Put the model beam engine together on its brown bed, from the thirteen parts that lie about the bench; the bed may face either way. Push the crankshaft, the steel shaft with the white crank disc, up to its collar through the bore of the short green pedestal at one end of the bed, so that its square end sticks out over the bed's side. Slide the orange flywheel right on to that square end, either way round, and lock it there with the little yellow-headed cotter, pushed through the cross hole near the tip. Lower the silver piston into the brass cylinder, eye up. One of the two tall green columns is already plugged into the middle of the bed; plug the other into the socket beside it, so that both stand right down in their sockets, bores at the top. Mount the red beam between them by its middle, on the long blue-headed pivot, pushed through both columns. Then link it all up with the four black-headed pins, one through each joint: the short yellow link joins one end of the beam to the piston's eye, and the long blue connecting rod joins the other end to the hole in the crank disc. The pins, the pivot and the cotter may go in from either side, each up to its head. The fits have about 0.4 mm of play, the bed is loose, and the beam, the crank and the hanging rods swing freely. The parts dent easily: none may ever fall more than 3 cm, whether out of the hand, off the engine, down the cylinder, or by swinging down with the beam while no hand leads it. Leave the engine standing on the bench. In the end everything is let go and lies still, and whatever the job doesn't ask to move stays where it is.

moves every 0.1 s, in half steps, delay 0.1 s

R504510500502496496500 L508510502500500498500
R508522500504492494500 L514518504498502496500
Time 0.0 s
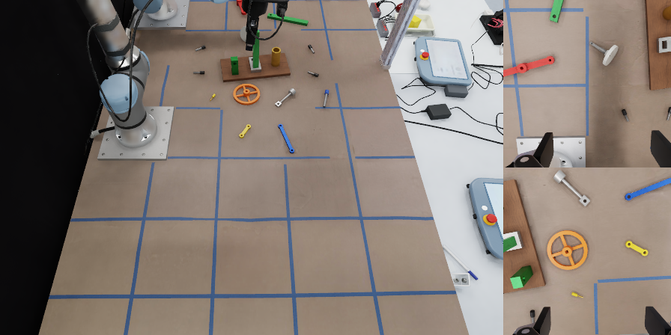C559 R501678474488599502493502400090 L483656591495600498502498400089

R520550500510482486500 L534542510498504490500
R528572500516474478500 L550562514496506484500
R542608500522462466491 L574592519494510476500
R552636499528452456491 L592616525494512470500
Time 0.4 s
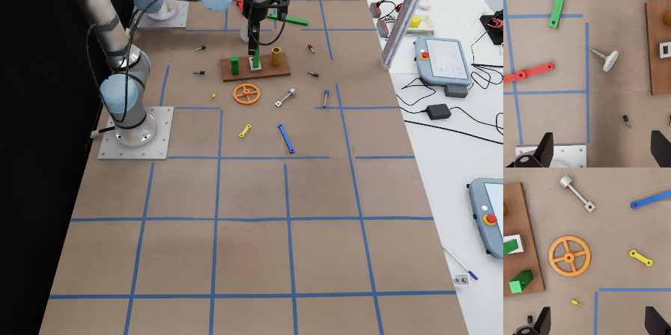C559 R503684474492600505500505400090 L487661592498600497500497400089

R562662499529444446477 L608638531492514464493
R570678499531436440477 L620652535492516460493
R572688499529434432470 L626662537492516458484
R574694499525432428472 L630668537492518456484
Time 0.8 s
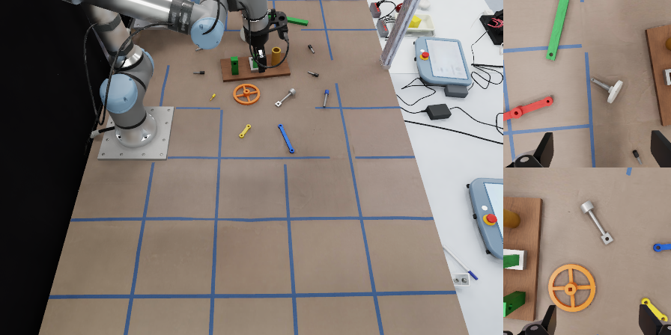C559 R510702474510598518524515404075 L499676595512599493494494400088

R570690499521436426469 L632670537494518456479
R568684499519438426472 L632670537494518456482
R558662499513446434484 L632670539496518456477
R550642500511454440486 L630670539496516456482
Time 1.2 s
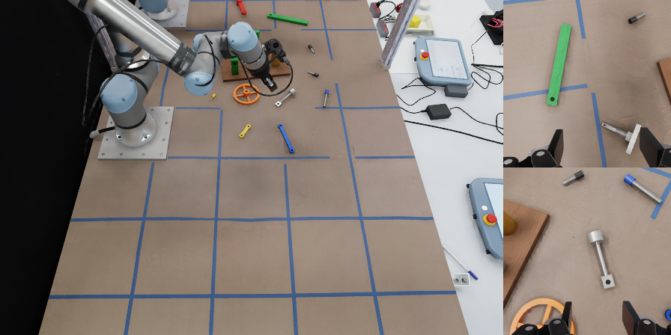C559 R520726474532589534553513416047 L516697600529595489485493401071

R536608500508466452500 L630670539496516454477
R526582500506474464500 L630670539498516454482
R516552500504484476500 L626666537498516454484
R508530500502490486500 L624662535498514456489
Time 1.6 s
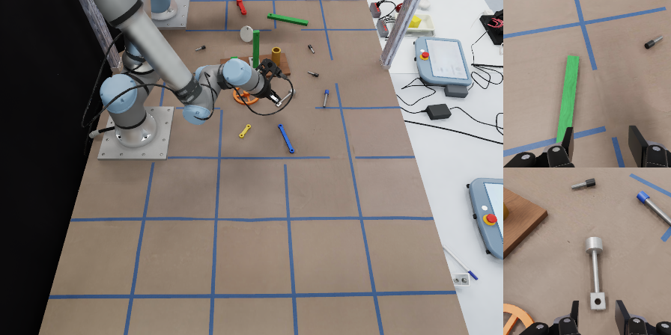C559 R525741474543579543568503427039 L532718604545588485477494403053

R504516500502494492500 L608644531500512460493
R502508500 L596628527500510466500
L574600521500508474500
L556578517500506480500
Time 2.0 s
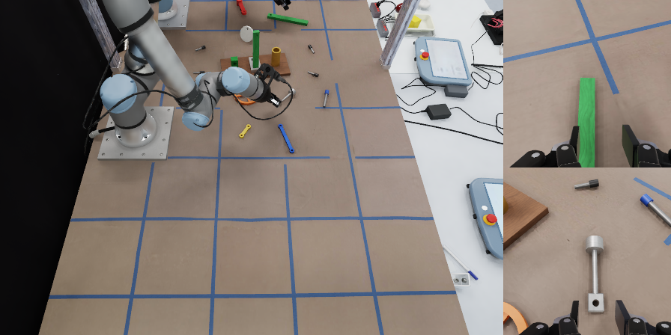C559 R526743474545577545570500429039 L546736608558579481472498404043

L538548512500504486500
L524528508500504492500
L514514504
L508506502
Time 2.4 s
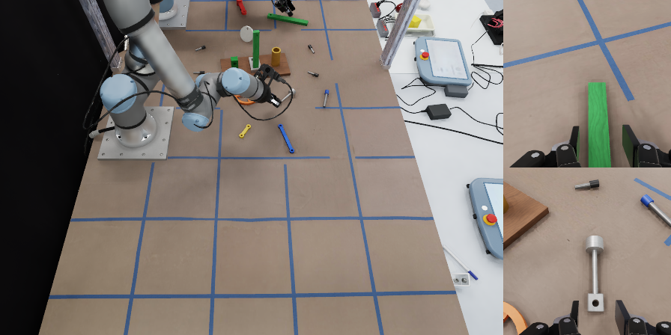C559 R526744474546576546571500429039 L551743610563575480470500405044

L506502502
L504500502
hold
hold
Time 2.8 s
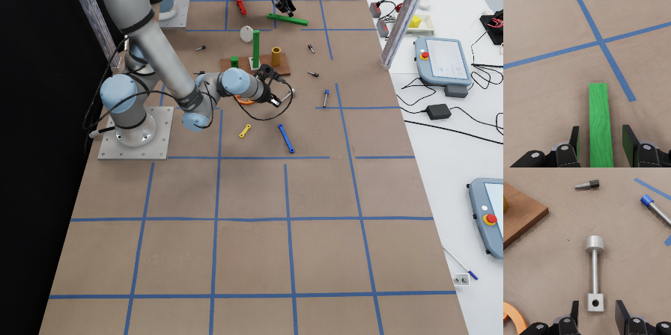C559 R526744474546576546571500429039 L552744610563575479469500405044

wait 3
R504504502 L502504498
R506508504 L506508498
R510518508 L512518496
R514528512 L518526494
R518538516 L522534490500500498500
R522544518 L526540490
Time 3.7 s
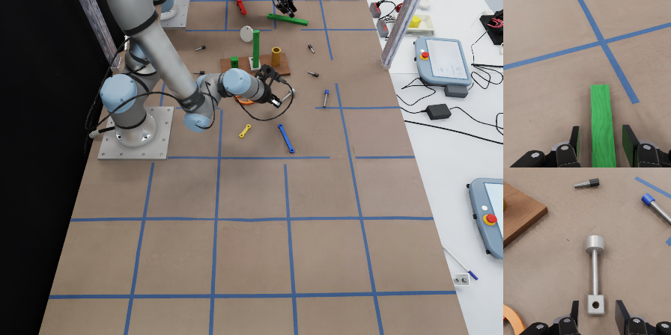C559 R527745475545576546571500429039 L554745610563575479469500405044

R520544518 L526540490
R518542518 L524538490
R514534514 L518530492
R512526510 L514524494
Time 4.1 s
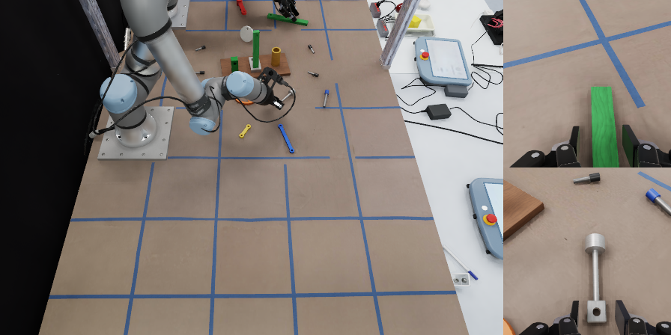C559 R529750477545576546571500429039 L557750609564574479469500405044

R508518506498500500462 L508516494500500500460
R506510504498500500462 L506510496500500500460
R504506502498500500462 L502506496500500500460
R502504502 L502504498
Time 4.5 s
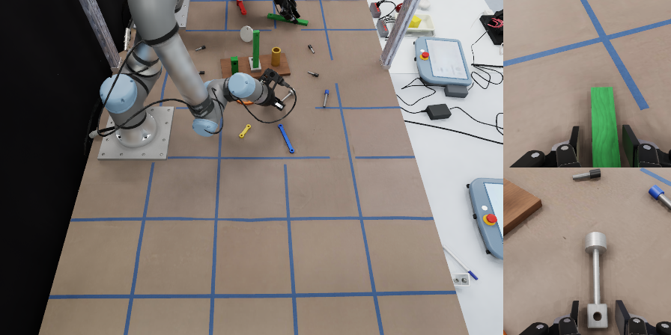C559 R530753478545577545571500429032 L558752608564574479469500405039

R500502500500500500475 L500502498500500500465
R500502500500500500481 L500502498500500500476
R500502500500500500481 L498502498500500500476
R500502500500500500481 L498502498500500500476
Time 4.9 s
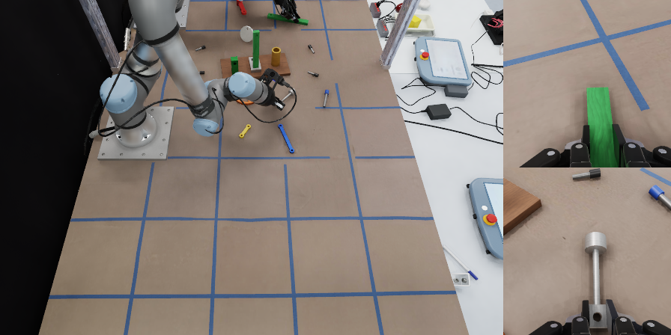C559 R530753478546577545571500429020 L558752608564574479469501405024

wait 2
R500496500 L498496498
R500490500 L498490500
R498474504502502504490 L494478494498498504490
R498460506504506506490 L492464490494494504490
R500444518510516516490 L480450472486486510490
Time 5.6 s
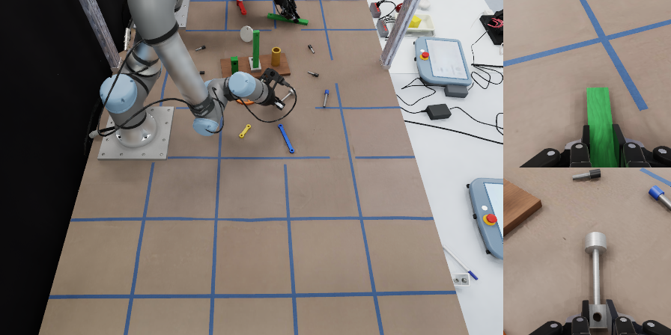C559 R530752478545577545570500429020 L558751608564574479469500405024

R498432530516524524490 L470444458476478514490
R498424548524538540490 L449442432462464522490
R497420562532550550490 L435444411450454528490
R497422578539562564490 L417450389440442537490
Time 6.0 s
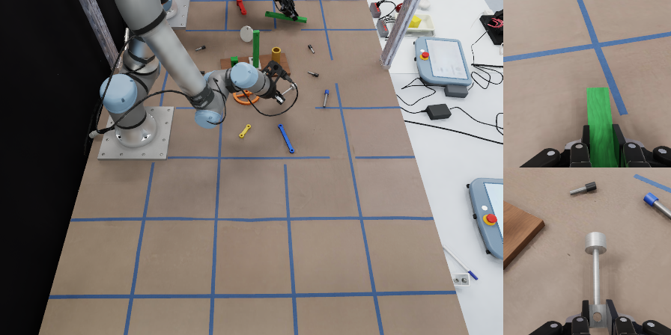C559 R530745481542578546563511423020 L555745603562576478478490403024

R495422588543570572490 L405456373432434543490
R495424594545576578490 L397462361428428547490
R495426598543580582490 L391464355426422551490
R495426600541584584490 L389466351427420555490
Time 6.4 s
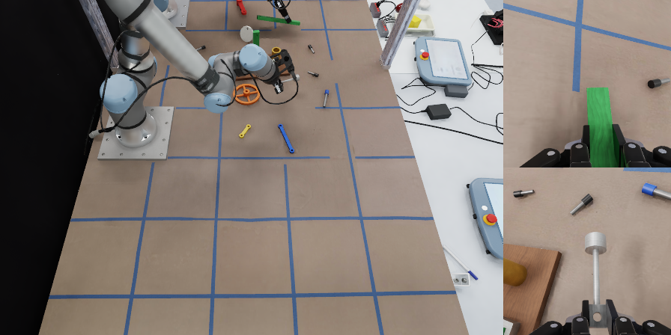C559 R530735493531581550527543414020 L543740586554579471512459410024

R495426602537584586490 L389466349427418557490
R493426602533584588490 L387466349429418559490
R493426602531584590490 L387466349433418561490
R493424602527584590490 L387466349435418563490
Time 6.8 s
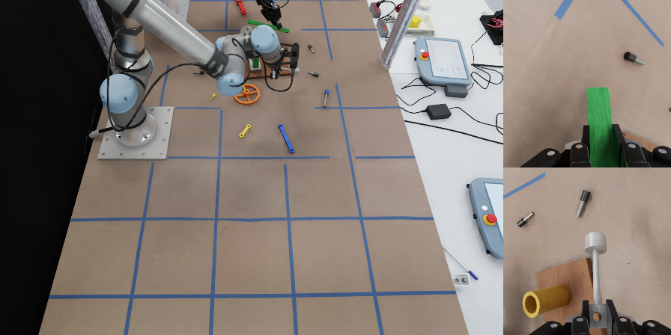C559 R529727503521582553484556419020 L531736571547581465547443432024

R493424602523586592490 L387466349437416567490
R495424602519586592490 L389470353441418567490
R495426604515584594490 L393472357445422567490
R495432600513582592490 L403482373453430558490
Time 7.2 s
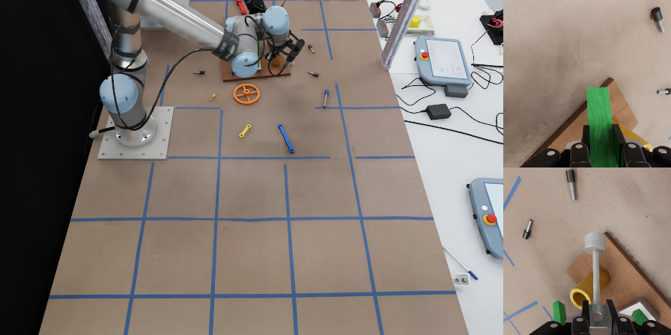C559 R528718516509582556437549439020 L518733552538582458579447470024

R493436598509580590490 L415492387459440552490
R493450590507570582490 L433500413468454540490
R495462580505562572490 L447508433476466530490
R495480566505548556490 L466512454486478520490
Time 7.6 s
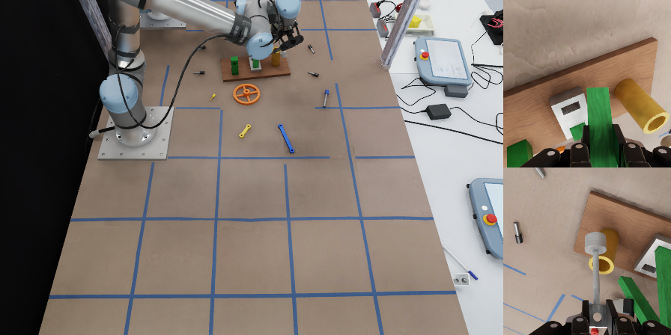C559 R528711528497581559408521467020 L507731539532582452593464501024

R497492552502536544490 L478516472492486512490
R498502536502524528490 L488512484496492506490
R498510524502514516490 L494508492
R500508514502508508490 L496504496
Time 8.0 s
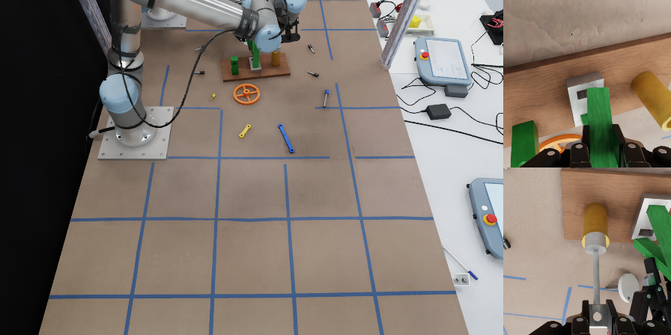C559 R527710535491579561401501484020 L504733534530582451595471509024

R500506508
R500504504
hold
hold
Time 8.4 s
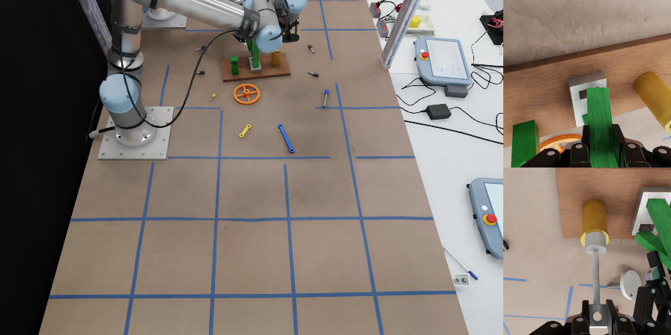C559 R528710536491578561401500486020 L503733534530582451595471510024

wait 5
L500502496
L498502494500502498490
L496504490
L494506488500504496490
L492508488
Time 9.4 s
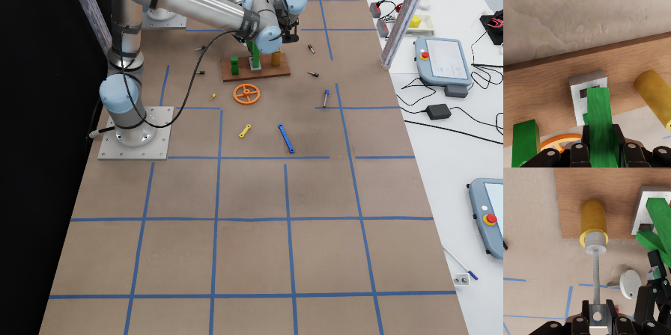C559 R527710536491578562401500486020 L503734533530581451595470510024

L492508490
L494506490
L494506492
L494504492
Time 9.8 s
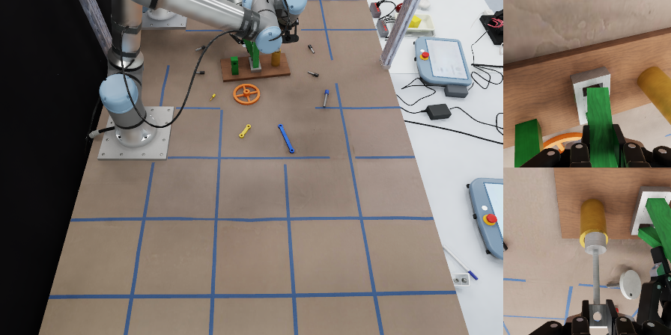C559 R527710536491578562401500486020 L502734532531581450595469508024

L494504492
L496504496498498502490
L498502498494498504490
L502504502488500510490
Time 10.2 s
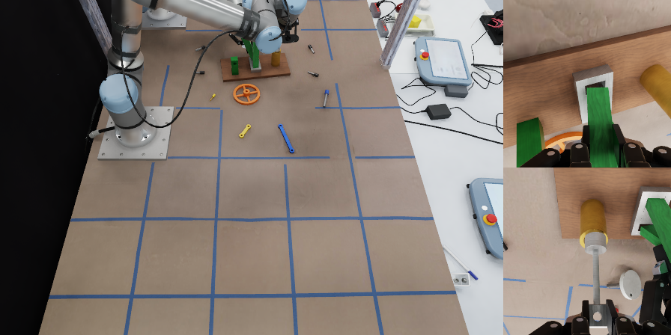C559 R527710536491578562401500486020 L502735531531581450595469508024

L504502506480500516490
L508504510474500520490
L510504512470500524490
L510506514468500526490
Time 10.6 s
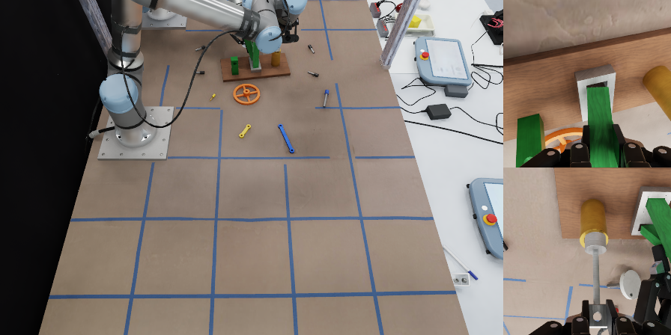C559 R527710536491578562401500486020 L502735532527579445596475510024

L512504514466500528490
L512504514468500528490
L512504514470500526490
L510504512476500522490
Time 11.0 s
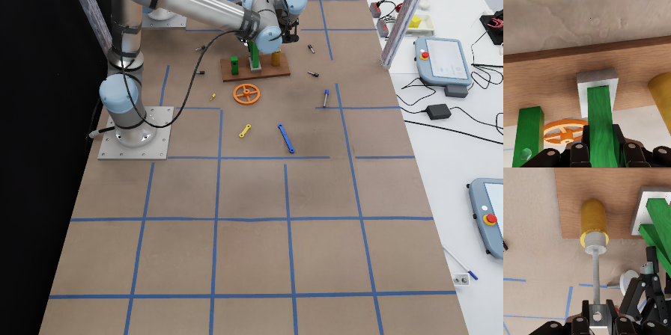C559 R527710536491578562401500486020 L504735533518573434598487513024

L508504510480500518490
L506502508486500512490
L504502506492500506490
L504502504494500504490
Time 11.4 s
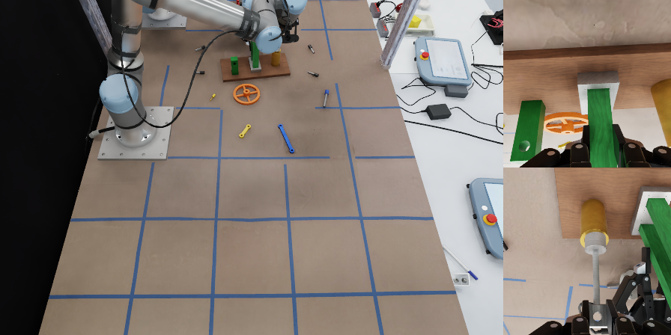C559 R527710536491578562401500486020 L504736534512569428599496513024

hold
hold
L502504500
L502506500
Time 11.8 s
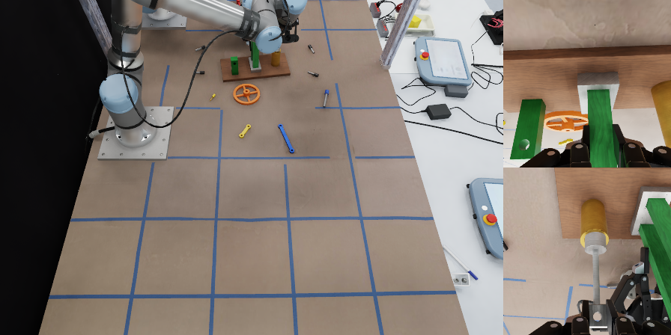C559 R527710536491578562401500486020 L505736535511567427599498513024

L502512500
L502520500
L500524500
L500530500
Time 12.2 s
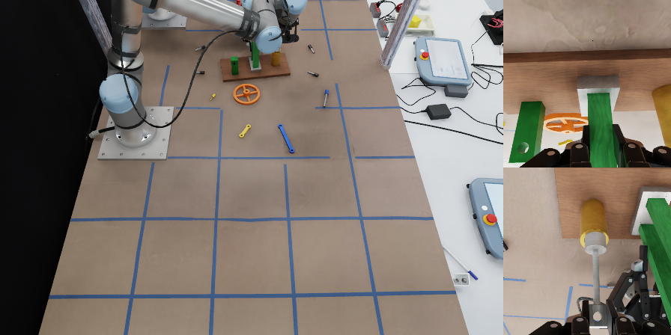C559 R527710536491578562401500486020 L505737535511567427599498513024

L500528500
L498524500
L498516500
L498510500
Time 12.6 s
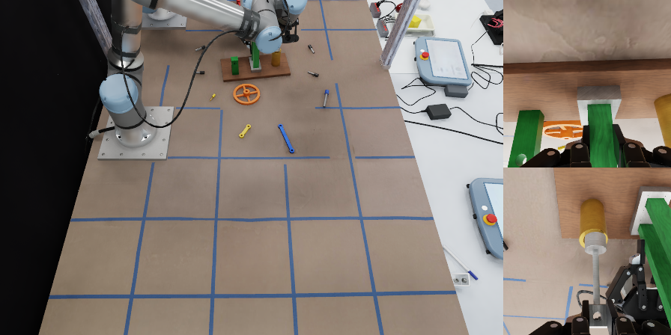C559 R527710536491578562401500486020 L505740535511567427599498513024

L498506500
hold
hold
hold
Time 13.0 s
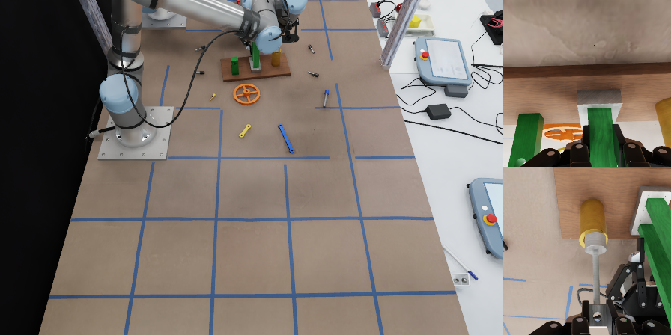C559 R527710536491578562401500486020 L505741535511567427599498513024

hold
hold
hold
L500500500502500500514
L500498500502500500514
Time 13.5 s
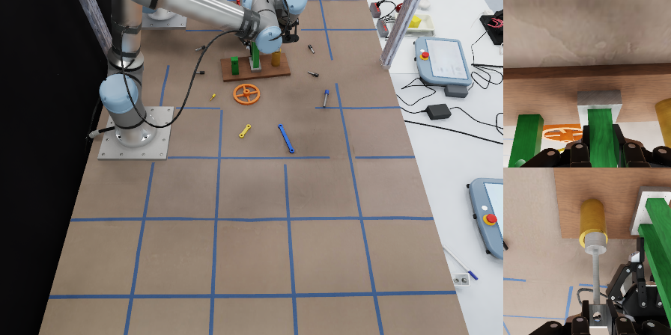C559 R527710536491578562401500486020 L505741535512567427599497514024

L500498500500500500514
L500498500500500500514
L500498500500500500514
hold
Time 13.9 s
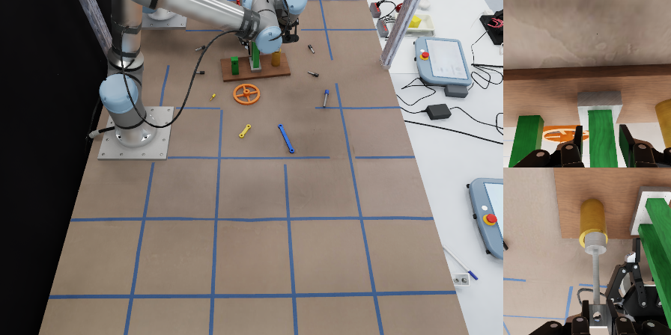C559 R527710536491578562401500486020 L505741535512568427599497514038

hold
R500502504
R500504506
R500506510
R500510514
R500510514
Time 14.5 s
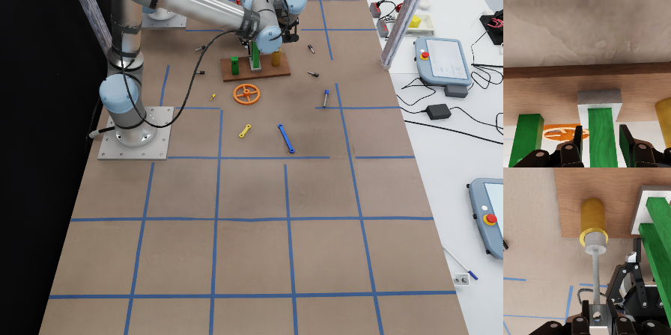C559 R527710536491578562401500486020 L505741535512567427599497514038

R500510512
R500508512
R500506510
R500506510
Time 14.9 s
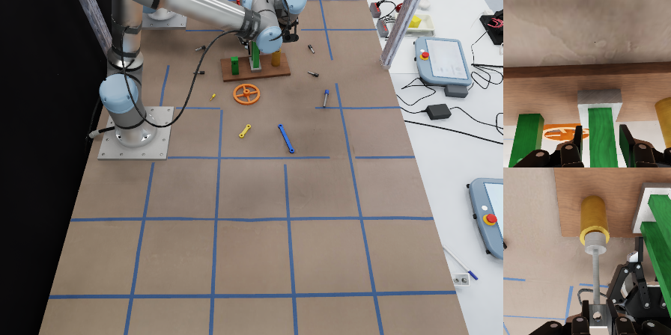C559 R527711538491578562401500486020 L505741535512567427599497514038

R500504510
R500504506502500502490
R500502502506500502490
R502502496512500504490
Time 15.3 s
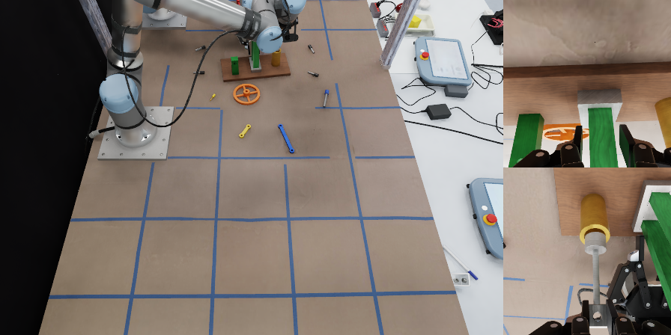C559 R527712539491578562401500486020 L505741535512567427599497514038

R502502490518500504490
R502504484526500506490
R502504478530500506490
R502506476532500506490
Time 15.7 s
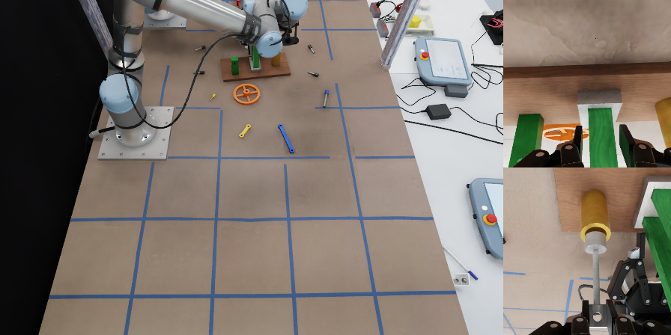C559 R528711538490573567401500486020 L505741535512568427599497514038

R504506474534500506490
R504506474532500506490
R504506476530500506490
R502506478524500504490
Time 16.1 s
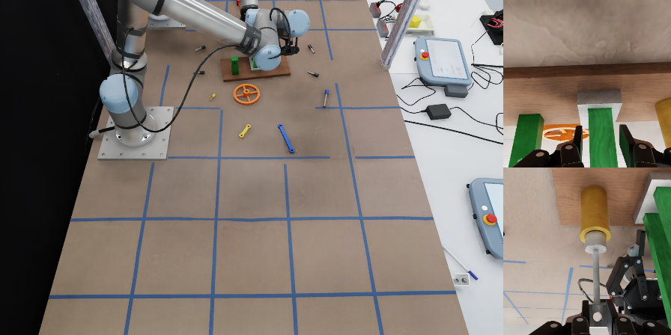C559 R528712535489563576401499486020 L505741535512568427599497514038

R502504482520500504490
R502504486512500502490
R500504492508500502490
R500504494
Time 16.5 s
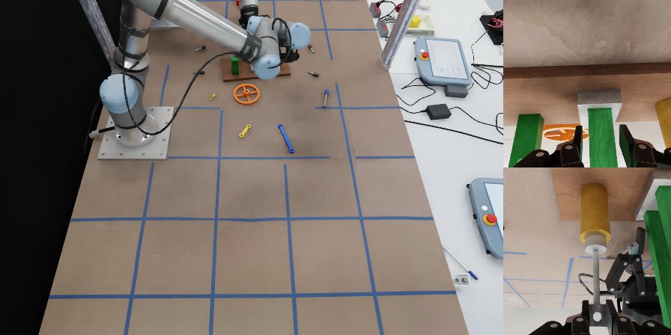C559 R528712533488556582401500486020 L505741535512568427599497514038

R500504498
R500504498
R500504498
hold
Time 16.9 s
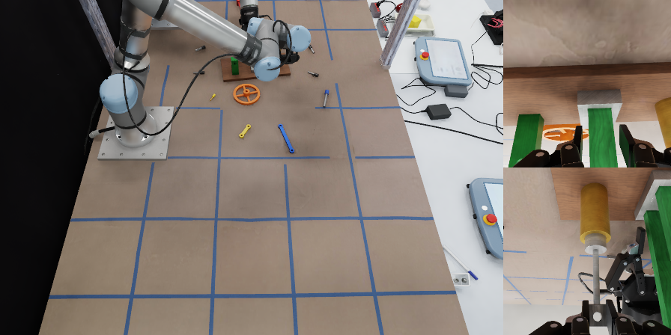C559 R528712532488555583401499486020 L505741535512568427599497514038

hold
R498502500
R498504500
R498504502
R500506502
R500504502
hold
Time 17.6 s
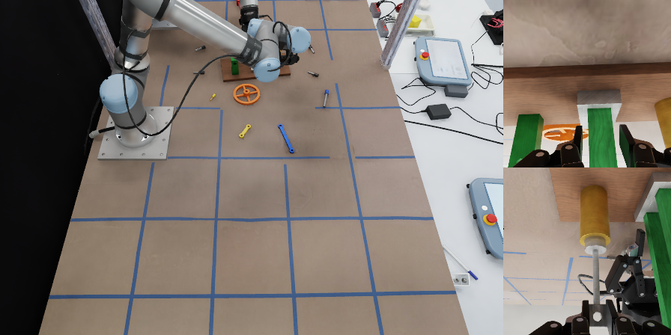C559 R528713532488555583401499486020 L505741535512568427599497514038

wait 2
R500504500
R500510500
R500526500
R500542500
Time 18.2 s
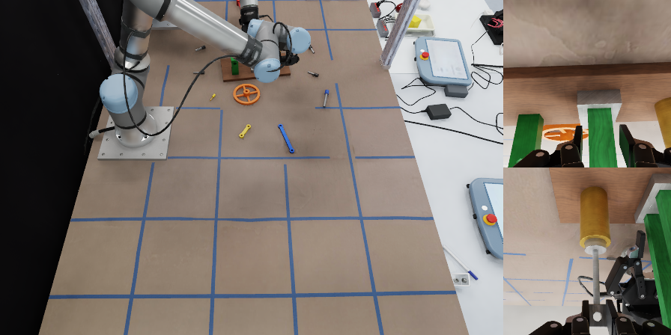C559 R528714532488555583401499486020 L505741535512568427599497514038

R500556500
R500566500
R500570500
R500570500
